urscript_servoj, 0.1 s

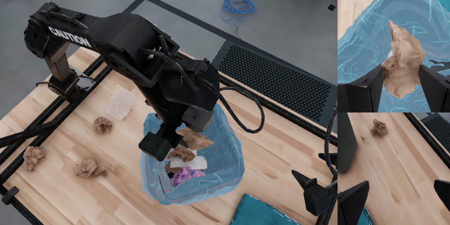R joints -49 47 46 -48 -16 -17, 153 -271 194, 30 60 -74, 89 -45 0, 79. L joints 6 112 125 -73 2 4, 31 -7 263, 0 -47 -88, -100 -1 0, 38. Camera -110 -60 710, 33 25 -91, 57 -82 -1
servoj([-0.8527, 0.8230, 0.7983, -0.8393, -0.2774, -0.2971]) # right
rq_move(3) # right
servoj([0.1010, 1.9537, 2.1795, -1.2758, 0.0345, 0.0720]) # left
rq_move(132) # left

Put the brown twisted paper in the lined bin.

rq_move(1) # right
servoj([0.0793, 1.9894, 2.1549, -1.2139, 0.0148, 0.0485]) # left
rq_move(137) # left
